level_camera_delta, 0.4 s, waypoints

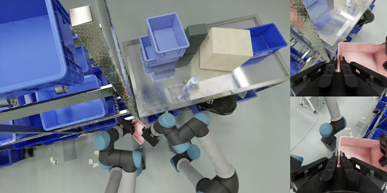R 9 897 -28, -35 88 -33, -75 -5 66, 4. L -87 906 69, 43 83 36, 74 -10 -66, 5. Camera 1106, 0 96 27, 100 0 0

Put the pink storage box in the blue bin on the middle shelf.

R500499501500500501528 L501502500500500500495
